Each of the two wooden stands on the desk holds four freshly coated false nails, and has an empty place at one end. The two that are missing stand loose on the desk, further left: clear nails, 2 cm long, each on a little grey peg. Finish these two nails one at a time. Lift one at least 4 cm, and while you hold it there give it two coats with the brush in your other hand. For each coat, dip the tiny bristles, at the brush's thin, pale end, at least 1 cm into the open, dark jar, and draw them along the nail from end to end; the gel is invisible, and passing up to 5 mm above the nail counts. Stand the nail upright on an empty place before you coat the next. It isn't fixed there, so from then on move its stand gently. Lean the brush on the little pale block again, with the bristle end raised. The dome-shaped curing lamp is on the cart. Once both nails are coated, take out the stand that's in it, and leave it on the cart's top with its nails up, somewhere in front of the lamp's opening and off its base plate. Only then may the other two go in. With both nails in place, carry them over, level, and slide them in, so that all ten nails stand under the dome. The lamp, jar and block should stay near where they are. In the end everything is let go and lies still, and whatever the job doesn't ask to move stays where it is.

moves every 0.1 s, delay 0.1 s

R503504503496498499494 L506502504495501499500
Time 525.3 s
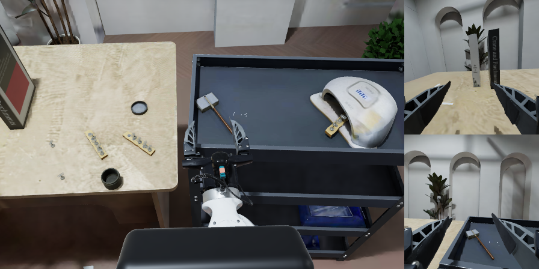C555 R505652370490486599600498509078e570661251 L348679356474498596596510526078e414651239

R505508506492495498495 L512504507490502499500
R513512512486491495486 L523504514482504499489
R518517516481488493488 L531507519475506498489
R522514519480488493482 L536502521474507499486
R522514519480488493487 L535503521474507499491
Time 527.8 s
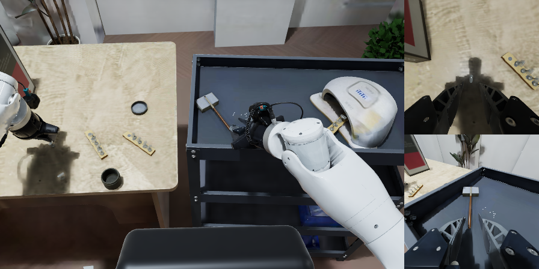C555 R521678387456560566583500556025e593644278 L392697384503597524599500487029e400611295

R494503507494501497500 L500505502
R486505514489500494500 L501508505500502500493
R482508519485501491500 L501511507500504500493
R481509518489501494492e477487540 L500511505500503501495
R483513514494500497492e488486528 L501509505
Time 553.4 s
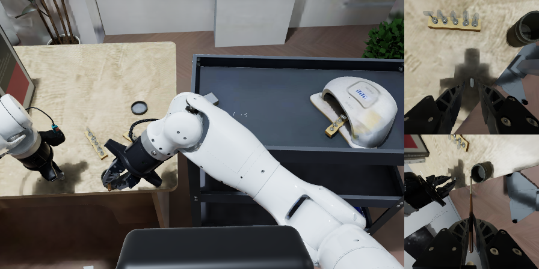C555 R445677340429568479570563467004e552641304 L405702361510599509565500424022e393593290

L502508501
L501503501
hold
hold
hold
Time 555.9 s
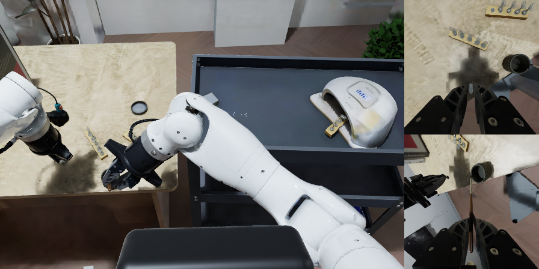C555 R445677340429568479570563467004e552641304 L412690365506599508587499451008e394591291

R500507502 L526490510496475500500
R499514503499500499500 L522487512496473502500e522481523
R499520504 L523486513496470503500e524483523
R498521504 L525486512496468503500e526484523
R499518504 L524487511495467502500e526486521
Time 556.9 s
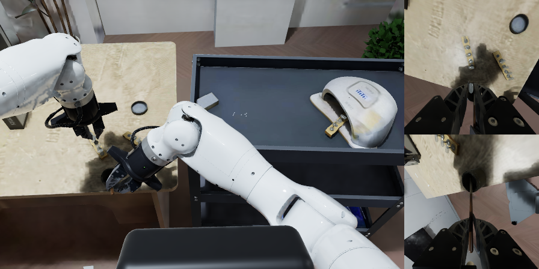C555 R444687343430568479571562466004e548642303 L433681375500600499593500536008e410584307

L500506500
Le496508498
Le496507498
hold
hold
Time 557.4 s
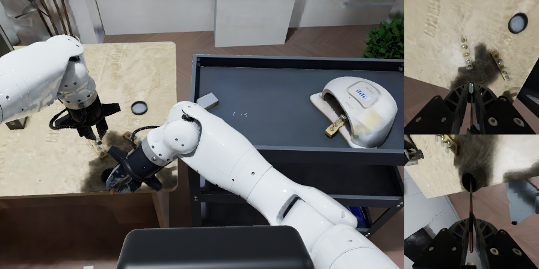C555 R444687343430568479571562466004e548642303 L434682375501600499593500537008e410587307

hold
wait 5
R500492499
R501483498
R501470499
R501460501
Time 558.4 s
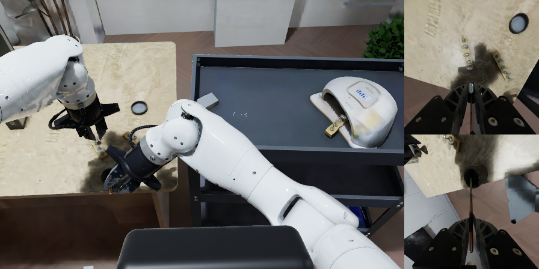C555 R444683341431568478571561466004e550642303 L433682375501600499593500537008e410587307

R501469500512500505500
R502482499522500509500
R505494496524500509500
R504496497525500509500
R500496504516500506500
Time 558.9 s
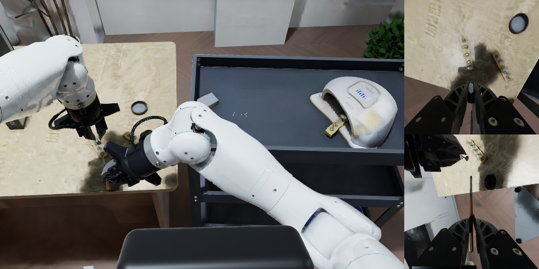C555 R444671342422563499562577487004e559645300 L433682375501600499593500537008e410587307

R497497510506499503500
R495498515
R496501514
R498500508
R499499504
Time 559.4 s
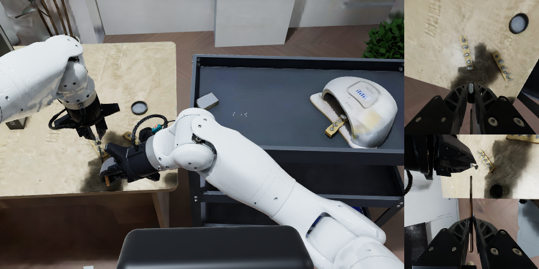C555 R443671346419559504559581495004e560646299 L433682375501600499593500537008e410587307

R500499502
R500499502
R500499502
R500499502
R500499502
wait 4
R499501504
R497502507498499500500
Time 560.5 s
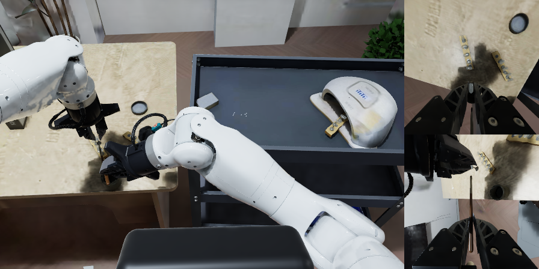C555 R443671347419559504559581495004e560645299 L433682375501600499593500537008e410587307

R496502509
R496502511
R496502511
R496503511
R495503511
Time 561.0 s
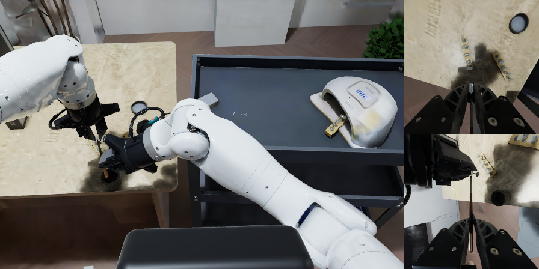C555 R441672352419559503559581494004e556643302 L433682375501600499593500537008e410587307

R495503511
R496502510
R497502509
R498501505
hold
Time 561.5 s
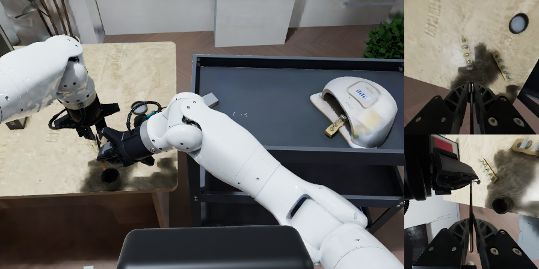C555 R439673357419559503559581494004e552641304 L433682375501600499593500537008e410587307

hold
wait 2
R501501497
R502501495
R503501492
R504500490
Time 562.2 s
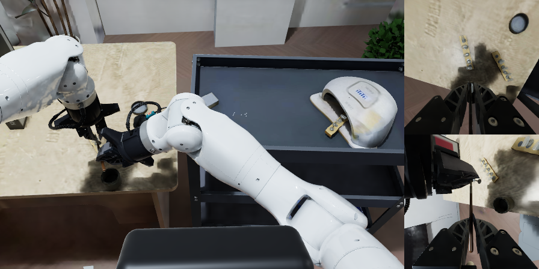C555 R439673356419559503558581494004e553642304 L433682375501600499593500537008e410587307

R504500489
R504500489
R505500489
R505499489
R507498482
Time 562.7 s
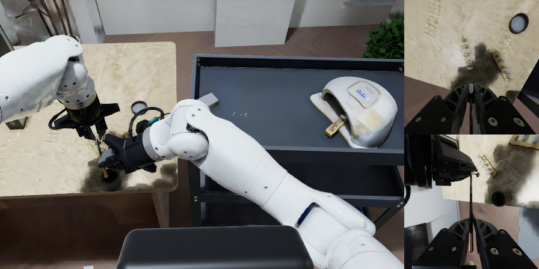C555 R441672351419559503558581494004e556644301 L433682375501600499593500537008e410587307

R509497475
R508501477492500497500
R507505482484499494500
R504507491479500492500
R502509498477500491500
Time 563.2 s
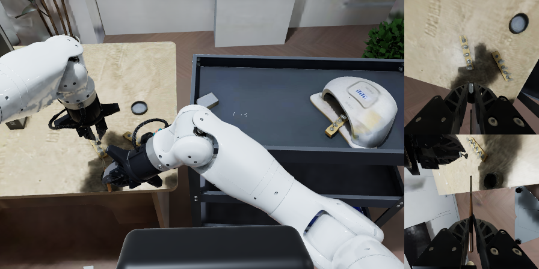C555 R445674341423564492564575482004e559645300 L433682375501600499593500537008e410587307

R499513501482500493500
R499517502488500495500
R499521501494500498500
R498523504
R499522502
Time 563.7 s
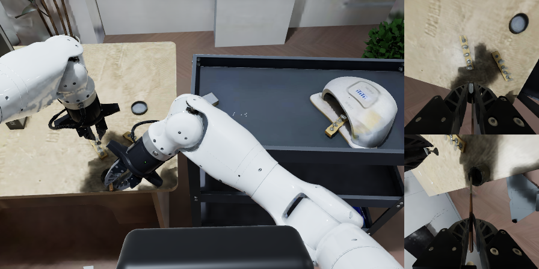C555 R445681342429567478570563466004e550641304 L433682375501600499593500537008e410587307

R499519501
R499510500
R500504498
R500501498
R500501498
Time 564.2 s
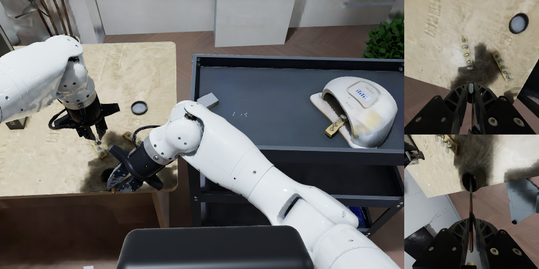C555 R445687343429567477570563466004e549641304 L433682375501600499593500537008e410587307

R500501498
R500501498
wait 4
R501492499
R501483498
R501470499
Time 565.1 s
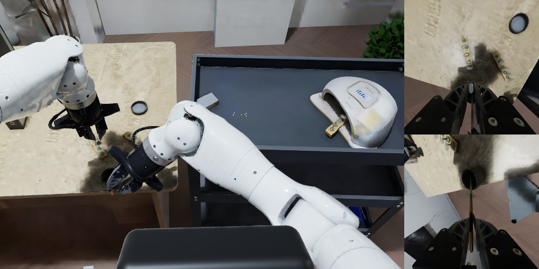C555 R445685341430567477571562466004e550642303 L433682375501600499593500537008e410587307

R501461501
R501469501511500505500
R501481499521500508500
R502492497524500509500
R501495498525500509500
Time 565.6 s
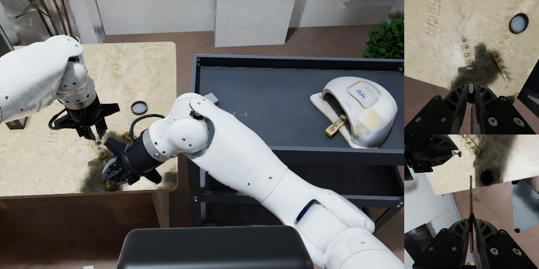C555 R445672342424564490565573479004e556643302 L433682375501600499593500537008e410587307

R499497505516500506500
R496497511507500503500
R495498515
R496500513
R498501508
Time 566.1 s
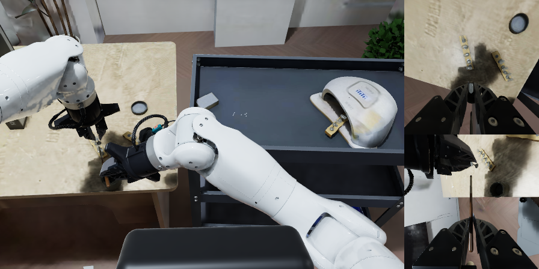C555 R443671345419559503559581494004e560646299 L433682375501600499593500537008e410587307

R499500504e495502499
R499499502
hold
hold
hold
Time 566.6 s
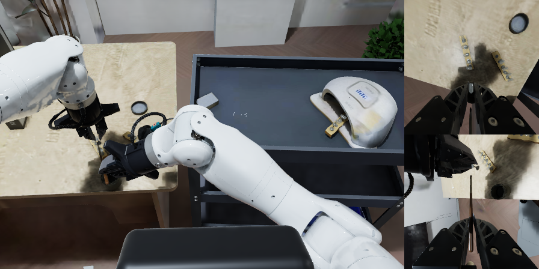C555 R442671346419559503559581494004e559646299 L433682375501600499593500537008e410587307

hold
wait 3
R499502503499499499500
R498503506498498499500
R497502509
R496502510
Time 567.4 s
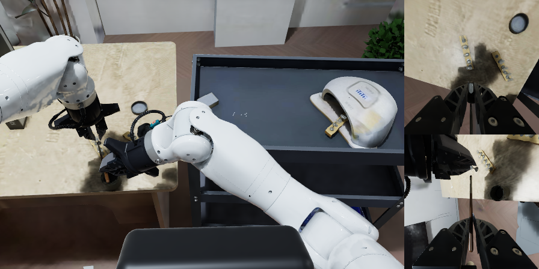C555 R442672348420560501560580494004e557645300 L433682375501600499593500537008e410587307

R495502511
R495502511
R495501511
R496502512
R496502511
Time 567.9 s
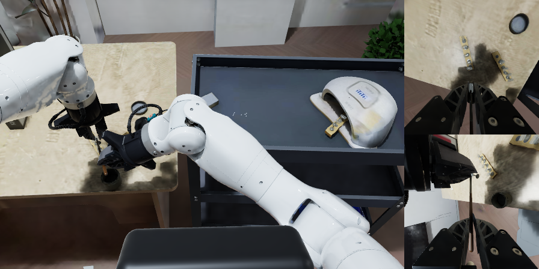C555 R440673354420560500559580494004e553643303 L433682375500600499593500537008e409587307

R497502510
R498501505
hold
hold
hold
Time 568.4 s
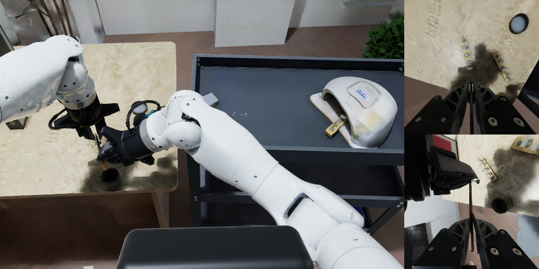C555 R439674356420560501560580494004e551641304 L433682375500600499593500537008e409587307

R501500498
R501500495500501500500
R502500492
R504500491 Le495510497
R504500491 Le494513496
R504500490
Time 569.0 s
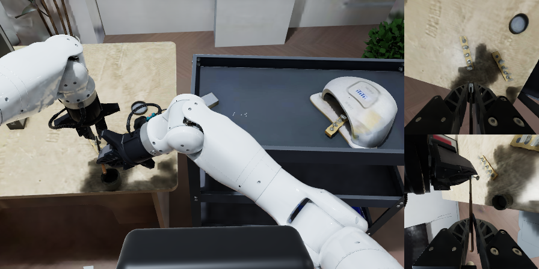C555 R439673354420559501559580494004e553643302 L433682375500600499593500537008e409589307

R504499489
R504499490
R507499483
R511499476 Le495514496
R522495477505498495500 Le495515496
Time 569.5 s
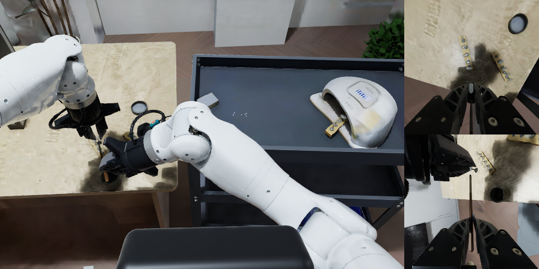C555 R442672347420559502559580493004e558645300 L433682375500600499593500537008e408590306

R531491482509497491500 L502501499
R540487503513496488500
R548488522516495486500
R551491535517495486500 L505502506502495501500
R551496539516495486500 L510505510503490502500e507517504
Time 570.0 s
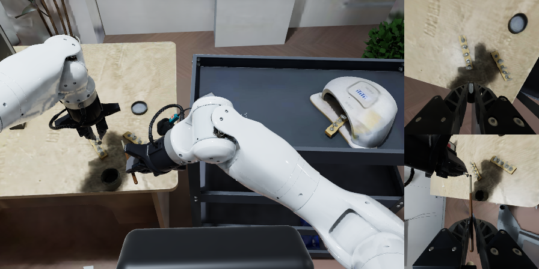C555 R461668348432572510573567514004e570641300 L434682375501600500592499538008e408594306

R553503541516495485500e520483506 L523510518504483503500e519522511
R555507543517496484500e521483504 L533514526505476503500
R555508543517496484500 L536514526505475504500
R556508542516495484500 L533513525506475504500
R555510541515495485500 L526513517504483503500e533525509
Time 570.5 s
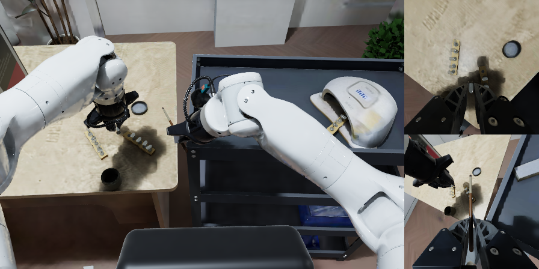C555 R487669371451582530584537539004e581632304 L445687388491599508571500571008e420601313

R555510542515496485500e524475502 L519513510501491501500e526525505
R552511539515496485500e524471503 L512515502499495498500
R553512538515496485500 L504513499
R536516524508498491500 L501508498
R521518512502500496500 L500504498
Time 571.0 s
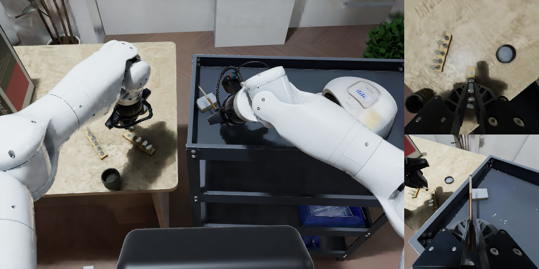C555 R512674392467581549585503552004e590622304 L451693392488599510561499579008e430608316

R507516504e504488504 L500502498
R503513501e503487504 L500502498e499508497
R503508499 L500502498e499508497
R502504499 L502503497
hold
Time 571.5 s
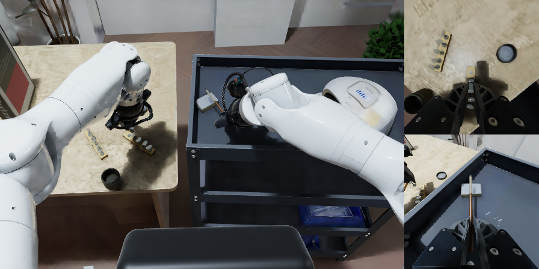C555 R515680394469581550585500552004e592619305 L451693392489599510561499579008e430610315

hold
hold
hold
hold
hold
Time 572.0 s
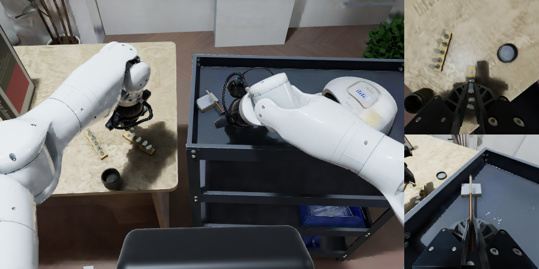C555 R515680394469581550585500552004e592619305 L451693392489599509561500579008e430610315

hold
R500504501 L495503503501502501500
R499509503 L491507507502504502500
R498515504499500499500 L489512508501505502500
R496518503e492498507 L490515507501505502500
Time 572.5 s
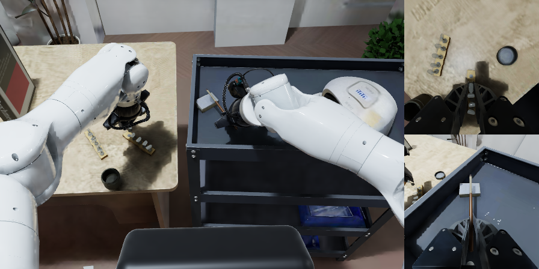C555 R516682395469581550586500552004e591619306 L449695394487599511564499577008e431611315

R497516502e494496506 L494516504
R499512501 L498516500
R499508500 L500512499
R498505499 L500508500
R499504499 L500504501
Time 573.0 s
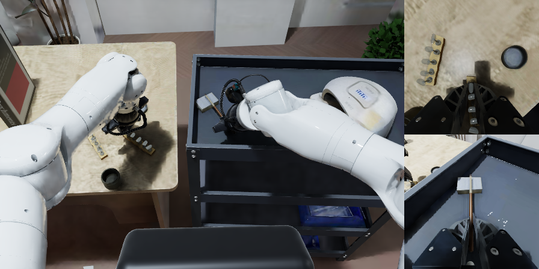C555 R515688396470581550586500552004e589619307 L447702395486598513567500574008e434614315

R499502499 L500501500
hold
hold
hold
hold
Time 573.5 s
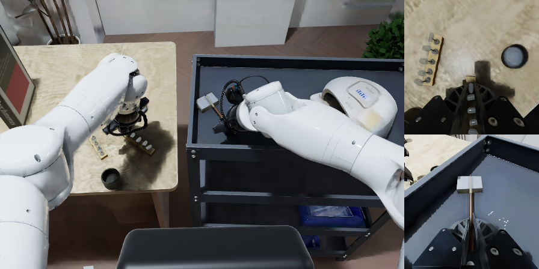C555 R515688396470581550586500552004e589619307 L447703395487598512567500574008e435614315

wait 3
R500500500499500500514 L500500501500500500514
R500500500499500500511 L500500501500500500513
R500500500500501501506 L500500500500500500507
hold
hold
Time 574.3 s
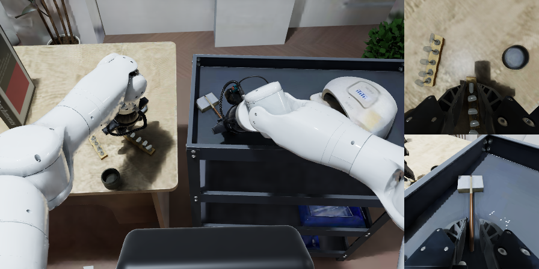C555 R514689396470582549586501552015e589619307 L447703395486598513567500574019e435614315

hold
R500491500 L499493500
R501482500 L499485500
R510473500499505500500 L492473496501501501500
R520469497498510500500 L485465491502503501500
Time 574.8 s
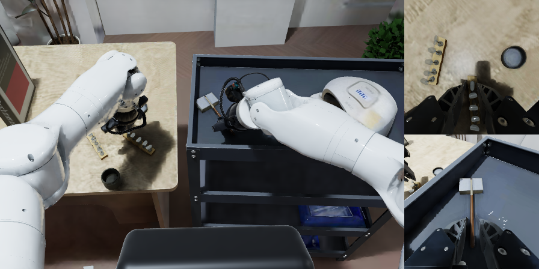C555 R515685395471582549586501550015e590618307 L446699394486598512567501574019e431612314

R533477494496518501500 L467469481503506501505
R543487491494524501500e517492490 L454476473504508502505
R547494488493526501508e517492490 L446481468504509503507
R549494489494526500508 L448482467504509503505
R549495488494526500507 L448481467504509504506
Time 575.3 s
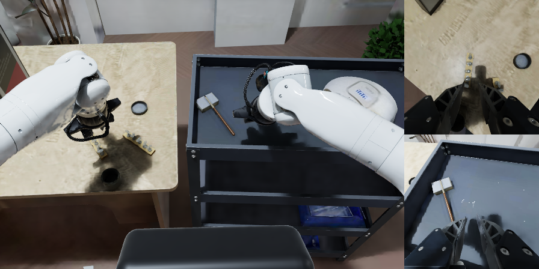C555 R535676391489587548599505513020e597615303 L428686382484597520577499564026e405605301

R549495488493526500500 L448481467504509504500
R548495488493526501505 L452483469503508503505e465492451
R548494489493527501500 L454484470503507502500e471493451
R550494489493527500505 L468489478503504501500
R549494490494527500500 L478492485502502501500
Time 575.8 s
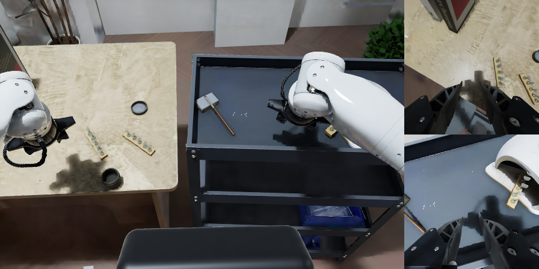C555 R560674385509593536593504465028e602613299 L405678367483594529586500551033e387600279

R546495490494527501505 L493496494
R543496490493526501500e504486501 L497498498
R531500494496517500500e505485501
R523505496498508499500
R510511496498503500500
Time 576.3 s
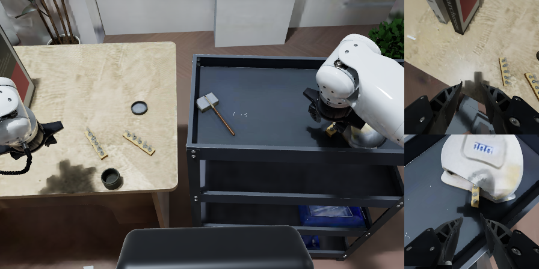C555 R580673381520596521573500431034e605608298 L401677364482594530587500550034e385598273

R504512498
R501509499e501495501
R500504499e501494501
R502500500
R502500499
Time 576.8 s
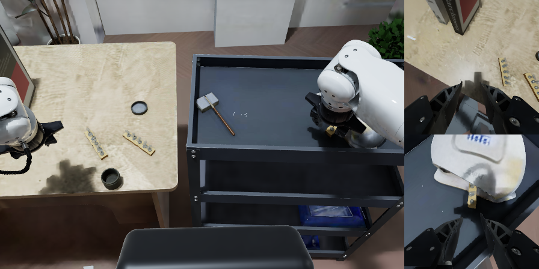C555 R581676381519596520572500430034e605607298 L401676364483594530587500550034e385598273

hold
hold
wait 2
R503505503501501499500
R505510506502501498500
R507517508503502498500
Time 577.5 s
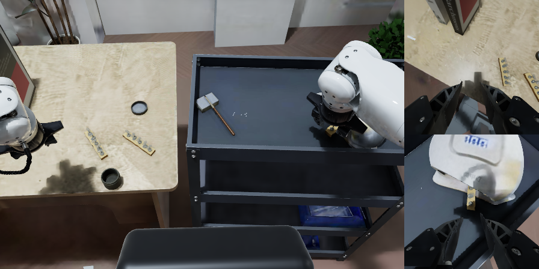C555 R583677382521596520571500429034e605607298 L401676364483594530587500550034e385598273

R507522510504503497500
R506520507502502498500e495500505
R503516504e496497505
R503508503
R500506501
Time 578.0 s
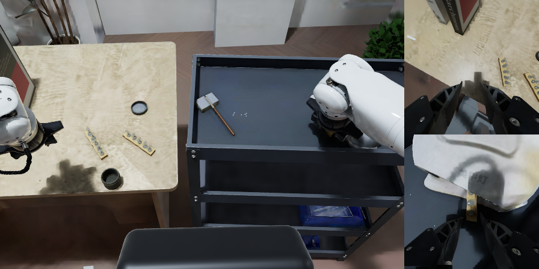C555 R586685385524594524568501427034e603608300 L401676364483594530587500550034e385598273

R499503501
R500502500
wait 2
R498502500
R498502500
R498502500500500500466
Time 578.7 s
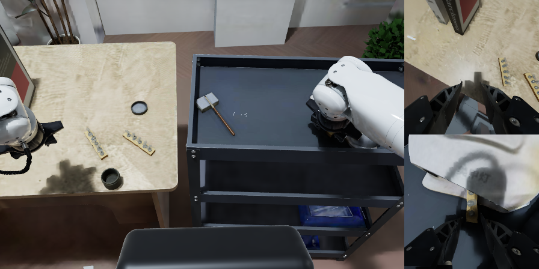C555 R586686385524594524568501427034e603608300 L401676364483594530587500550034e385598273

R499501501500500500466
R499501500500500500478
R499501500500500500478
R499501500500500500478
R497497500
R494492500
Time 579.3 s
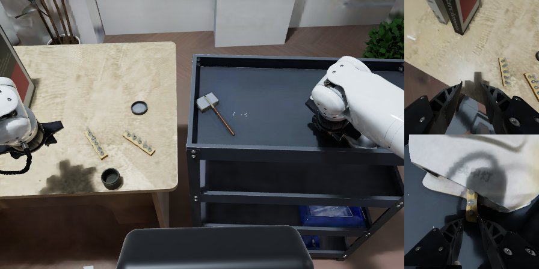C555 R586686386525594524568500427022e602609301 L401676364483594530587500550034e385598273

R480493503500503500490
R468495506501506500490
R456497509500508501490e474498524
R454497512500509501490e468496527
R455498517500508499490
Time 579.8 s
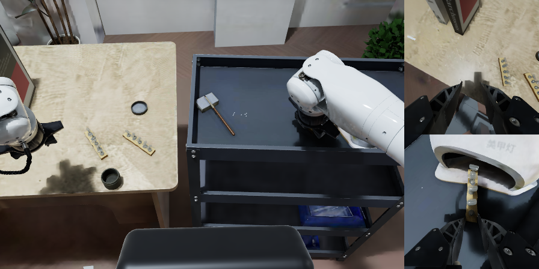C555 R572685387527594520560501420022e594609307 L401676364483594530587500550034e385598273

R455500518500509500490
R458500518500509500490
R462500517500509500490
R471504514501505500490
R480509511e473497509
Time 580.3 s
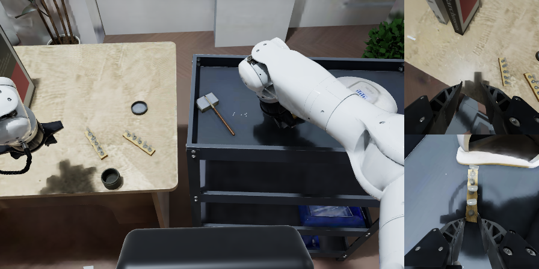C555 R552686395530594516547500412022e574609318 L401676364483594530587500550034e385598273

R492509506e485495506
R499505503
R501501502
hold
hold
